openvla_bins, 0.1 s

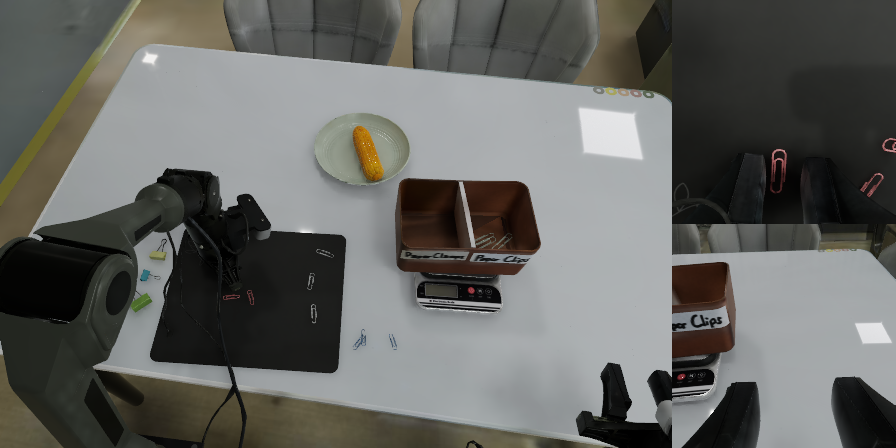R 352 184 540, 16 -63 76, 99 12 -11, 36. L -190 77 795, 1 56 83, 47 73 -50, 17. Camera 733, 0 -53 -85

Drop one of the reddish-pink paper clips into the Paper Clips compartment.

128 128 128 128 128 128 110 128 128 128 130 128 128 5
